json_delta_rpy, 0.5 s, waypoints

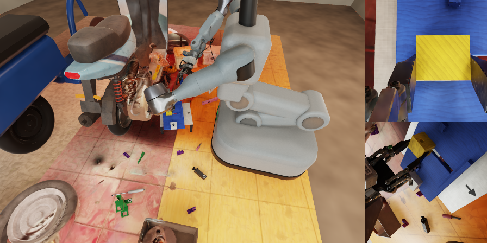R 327 -168 273, 18 68 -71, -41 -61 -68, 101. L 395 -7 134, 17 -47 -87, -94 -34 0, 43. Camera 63 880 1126, 16 -63 -76, -97 -25 0

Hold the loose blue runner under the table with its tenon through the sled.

{"right": {"position": {"x": 0.1, "y": 0.0, "z": -0.1}}, "left": {"position": {"x": 3.4, "y": -6.9, "z": 3.8}, "rotation": {"roll": -0.4, "pitch": -0.7, "yaw": 0.0}, "grip": 0.53}}
